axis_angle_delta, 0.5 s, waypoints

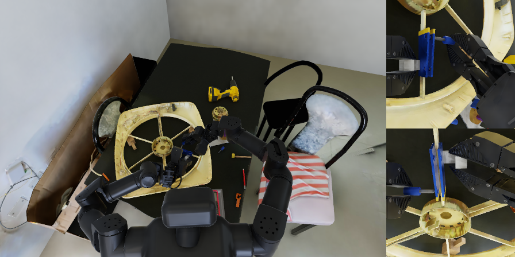R 571 16 89, 25 59 -77, 30 71 64, 13. L 465 11 69, 66 -27 -70, -37 -93 0, 18. Camera -105 -22 1185, 57 -1 -82, -4 -100 -2

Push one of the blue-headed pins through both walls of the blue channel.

right position: -1.1 0.4 0.1; rotation: 0.56 -0.30 -0.77 0.3; gripper: 0.0
left position: 0.0 0.0 0.0; rotation: 0.89 0.29 0.34 0.1; gripper: 0.0
